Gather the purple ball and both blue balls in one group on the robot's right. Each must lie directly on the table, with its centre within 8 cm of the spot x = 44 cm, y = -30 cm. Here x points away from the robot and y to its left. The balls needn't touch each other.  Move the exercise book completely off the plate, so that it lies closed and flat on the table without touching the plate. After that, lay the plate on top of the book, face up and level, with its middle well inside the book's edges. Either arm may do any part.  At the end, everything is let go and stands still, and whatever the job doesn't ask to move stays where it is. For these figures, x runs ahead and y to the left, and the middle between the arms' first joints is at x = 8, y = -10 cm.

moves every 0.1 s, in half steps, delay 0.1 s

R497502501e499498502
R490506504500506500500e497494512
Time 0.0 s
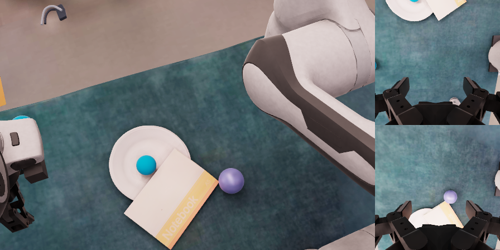C565 R540674344500600500539500408085e584591235 L427678296501600496535496406085e468591188

R476514512501510498500e495488524
R461524517501514498500e491482539
R451530521501520498500e485478550
R444536521501524498500e482478557
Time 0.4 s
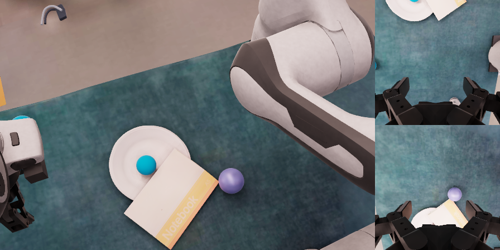C565 R534678346501600501530501405085e583589239 L427678296501600496535496406085e468591188

R434542519501526496500e477478564
R422550517503526497500e470480570
R418556513503528499500e465482572
R415560507502530501500e461486573
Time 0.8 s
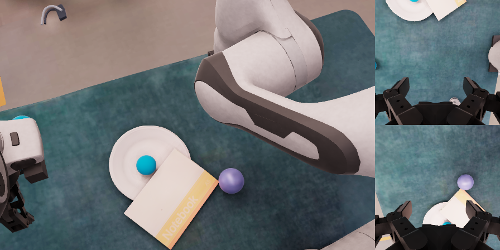C565 R520687349503600502511502401085e578585252 L427678296501600496535496406085e468591188

R412566500502532501500e453490574
R406570493502532501500e447496574
R408574483502532501500e444500570
R412572478500530500500e442506565
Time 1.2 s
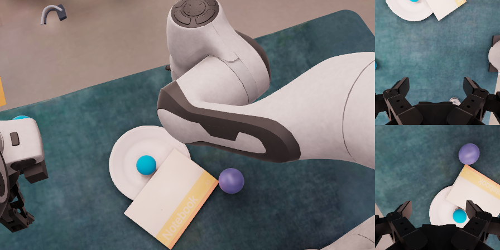C565 R501701348502600502488502401085e569583266 L427678296501600496535496406085e468591188

R417572471499528502500e442510559
R423570467499528502500e443512553
R430566464499526502500e448514544
R441560464499522502500e451516537
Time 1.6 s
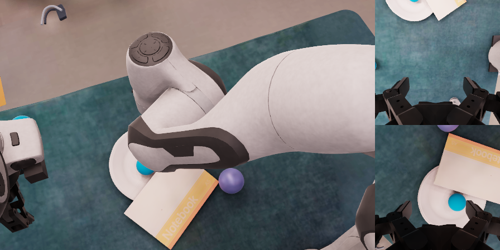C565 R483718340501600501465501406085e556586279 L427678296501600496535496406085e468591188

R450550468499520502500e459516529
R462542472499516502500e465514523
R471530480499512502500e474510516
R485518490500506500500e486506509
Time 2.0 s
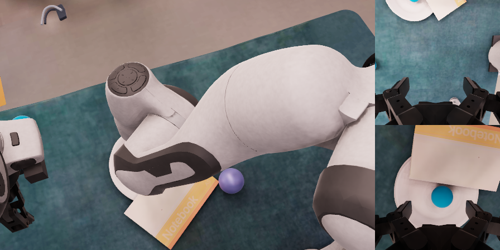C565 R475726334500600500454500411085e549588284 L427678296501600496535496406085e468591188

R494506498e494502504
hold
hold
hold
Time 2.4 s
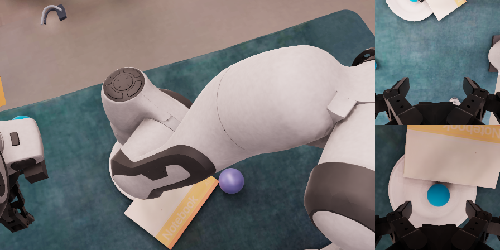C565 R473727333500600500453500412085e547589285 L427678296501600496535497406085e468591188

hold
R500522500500502500492
R499542502500502500492
R497552503502500501491
R496540505
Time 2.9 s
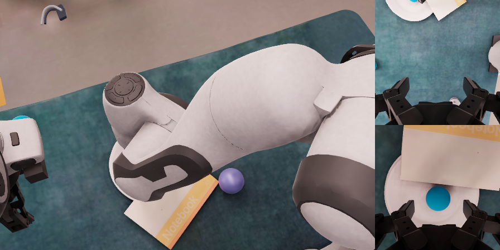C565 R474733333501600500452500412076e545590287 L427678296501600496535497406085e468591188

R495524502
R497510501
R499514502
R499514502
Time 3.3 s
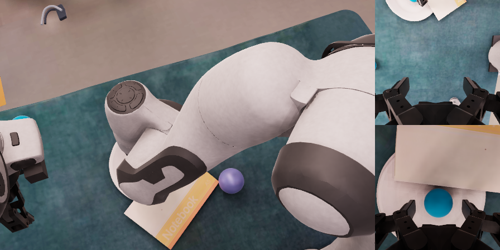C565 R473738333500600500453500412073e541593291 L427678296501600496535497406085e468591188

R498518499
R497516501
R499514502
R499514502
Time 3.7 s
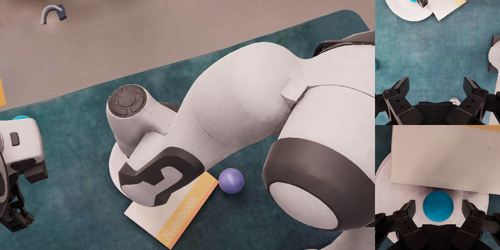C565 R473741333500600500453500412073e540594292 L427678296501600496535497406085e468591188

R497510501
R497504501499500502460
R499500502500500500460
R500500500500500500460
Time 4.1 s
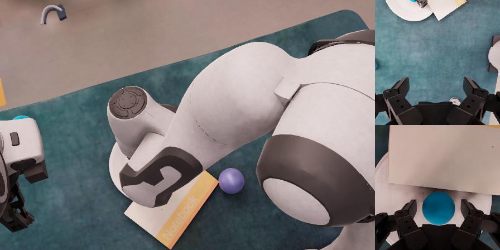C565 R473743334500600500452500412065e538595293 L427678296501600496535497406085e468591188

R498500499500500500460
R500500500500500500460
R500500500500500500460
R500502500500500500463
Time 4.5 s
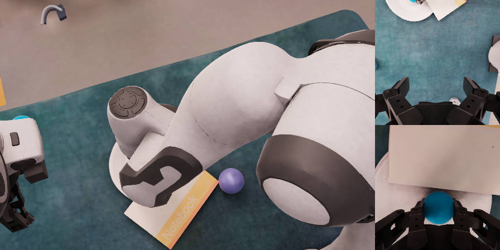C565 R473743334500600500452500412037e538595293 L427678296501600496535497406085e468591188

R500502500500500500463
R502478501500500500463
R504454501
R520442504
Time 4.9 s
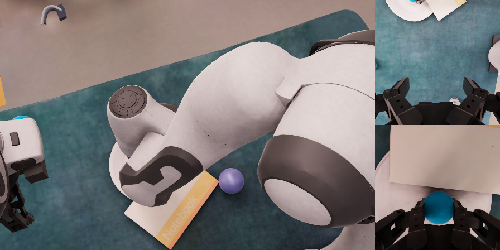C565 R473741334500600500452500412037e540594292 L427678296501600496535497406085e468591188

R535452505
R549478511
R552490514
R561496515499500502460
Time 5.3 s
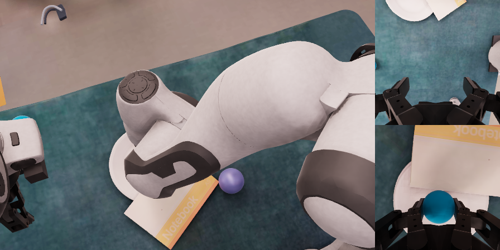C565 R480733336501600500452500412044e547589287 L427678296501600496535497406085e468591188

R565500519499500502460
R572502520500498500460
R542502512500498500460
R541500512
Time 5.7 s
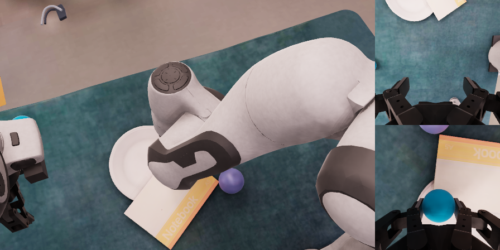C565 R493733340500600500453500412042e552587285 L427678296501600496535497406085e468591188

R553500512500500500462
R575502521500500500463
R548500515502500501463
R531506508501500503463
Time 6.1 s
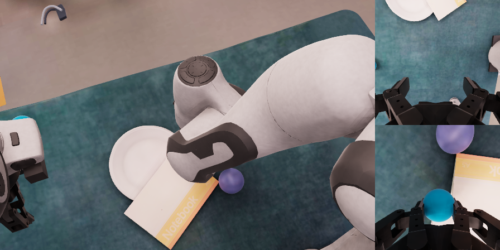C565 R505733344501600500453500412037e556586284 L427678296501600496535497406085e468591188

R536512508
R547524512
R534528511
R513530505
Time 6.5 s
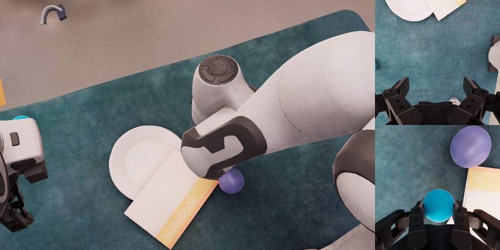C565 R512736345500600500452500412037e557587286 L427678296501600496535497406085e468591188

R507526503
R507520505
R502516501
R500514500
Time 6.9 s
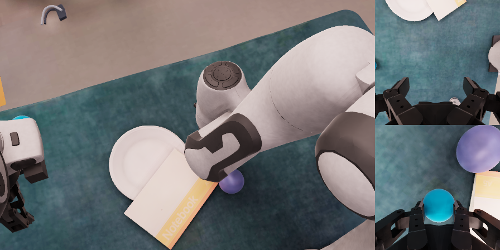C565 R514741346500600500452500412037e554588290 L427678296501600496535497406085e468591188

R502514501
R501516503
R501514503
R501508503
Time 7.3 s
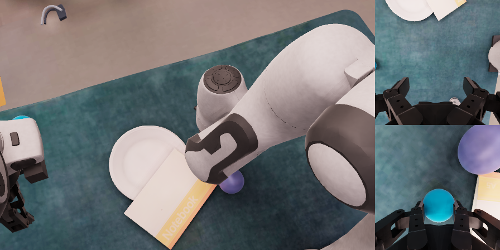C565 R514744346500600500452500412037e553589292 L427678296501600496535497406085e468591188

hold
R502500501500500500526
R500500500500500500526
R500500500500500500526
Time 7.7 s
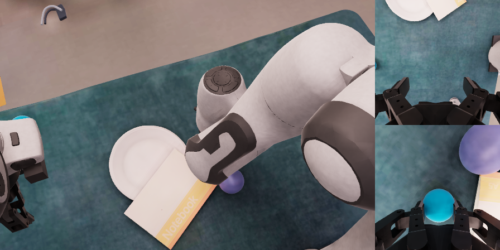C565 R514745346500600500452500412041e552590293 L427678296501600496535497406085e468591188

R500500500500500500518
R500500500500500500509
hold
hold
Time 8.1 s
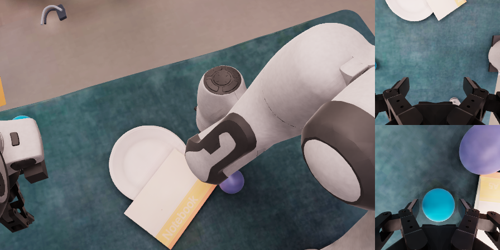C565 R514745346500600500452500412062e553589292 L427678296501600496535497406085e468591188

R500478500
R500456500
R502438494
R506442490
R512458475495500496505
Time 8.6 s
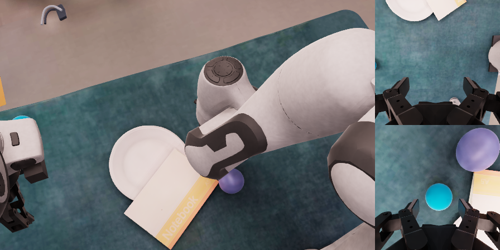C565 R514736346500600500453500412062e558587286 L427678296501600496535497406085e468591188

R517466462492500493505
R523478447488500491515
R524486445490500492512
R522496451490500494508
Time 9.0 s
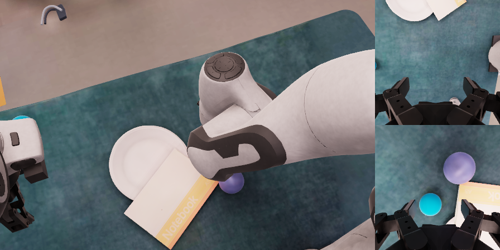C565 R518730338505600494453497412075e564584276 L427678296501600496535497406085e468591188

R515496463493502495500
R512496470495502496500
R508496475495500496506
R507498477495500496506
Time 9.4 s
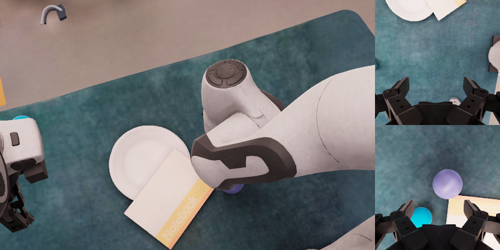C565 R522729330509599489453495412081e567583272 L427678296501600496535497406085e468591188

R505498483
R506498485
R507498483496500499500
R505498483
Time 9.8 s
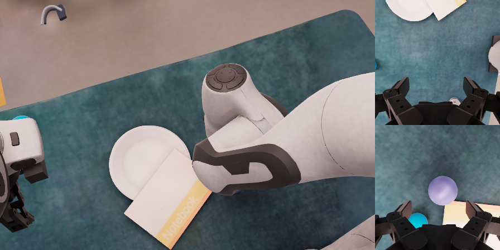C565 R523729328510599488453494412085e568583270 L427678296501600496535497406085e468591188

R501496486
R502496490
R500498494
hold
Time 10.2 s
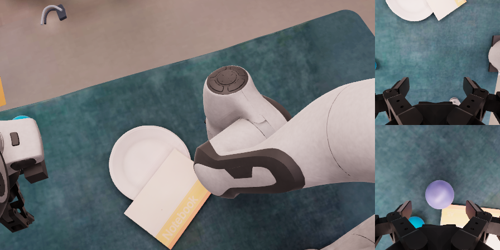C565 R524729326511599487453494412085e569583268 L427678296501600496535497406085e468591188

hold
hold
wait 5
R503520497
R505540493
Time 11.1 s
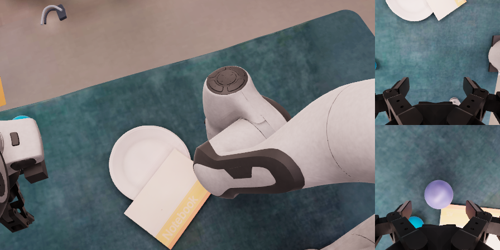C565 R524729325511599487452493412085e568583269 L427678296501600496535497406085e468591188

R505552493
R503542497
R503528499
R503522499
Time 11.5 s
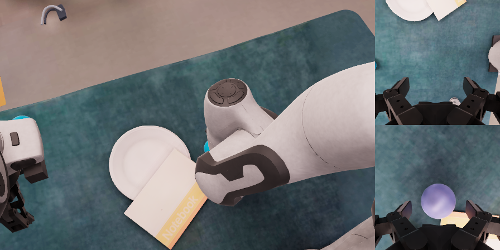C565 R525738324511598486452493412085e563584276 L427678296501600496535497406085e468591188

R503520497
R503516499
R503514499
R503514499
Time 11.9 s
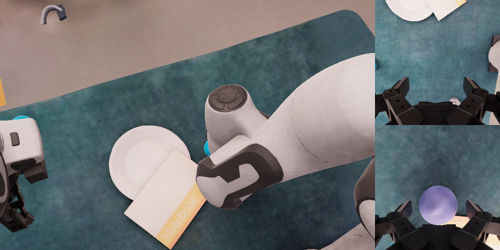C565 R525741323510598486452493412085e560585280 L427678296501600496535497406085e468591188

R503514499
R502510501
R502504501501500498460
R502502501501500498460
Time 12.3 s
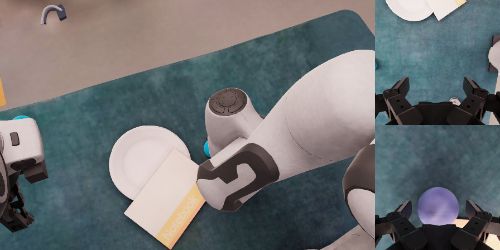C565 R526744323511598486452493412081e558586282 L427678296501600496535497406085e468591188

R501502503500500500460
R499502502500500500460
R499500502500500500460
R502500501500500500460
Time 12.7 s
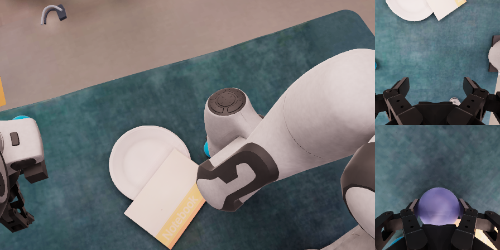C565 R526744323511598486452493412059e558586283 L427678296501600496535497406085e468591188

R502500501500500500460
R502500501500500500460
R504480506
R506460513
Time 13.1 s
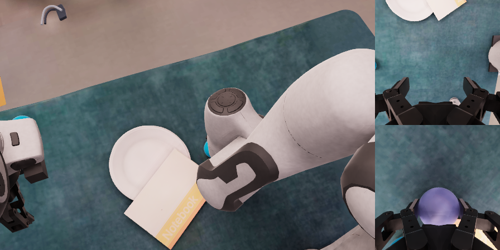C565 R526744323511598486452493412059e559585282 L427678296501600496535497406085e468591188

R507456531508500507490
R512470541516500513490
R516500541518500514490
R513510531515500512490
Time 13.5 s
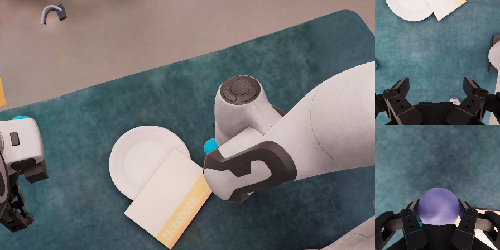C565 R527737330505600493452497412059e564584276 L427678296501600496535497406085e468591188

R506510528512500509490
R504514517507500505490
R502516507
R499516504
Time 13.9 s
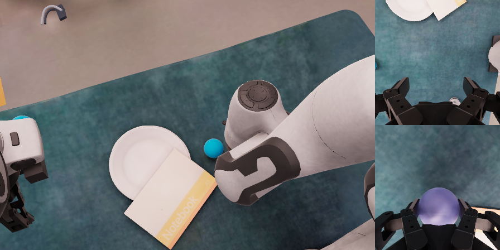C565 R529740335500600500452500412059e563585280 L427678296501600496535497406085e468591188

R498514506
R500512506
R500514506
R500510506
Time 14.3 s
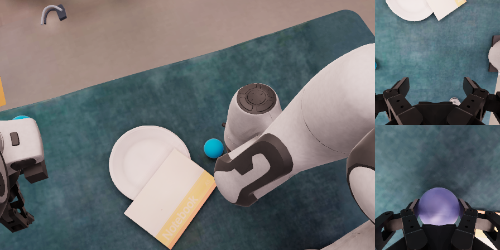C565 R529743335500600500452500412059e561586284 L427678296501600496535497406085e468591188

R499504504
hold
R500500500500500500516
R500500500500500500516
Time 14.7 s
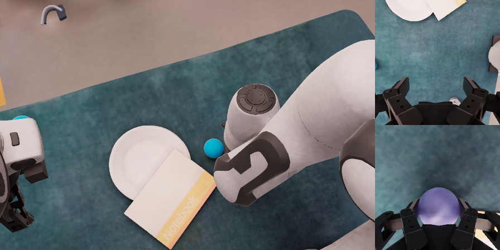C565 R529744336500600500453500412059e560586286 L427678296501600496535497406085e468591188

R500500500500500500516
R499500502500500500510
hold
hold
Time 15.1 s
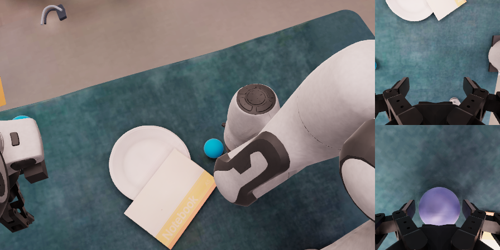C565 R529744336500600500452500412074e560586286 L427678296501600496535497406085e468591188

hold
hold
hold
hold
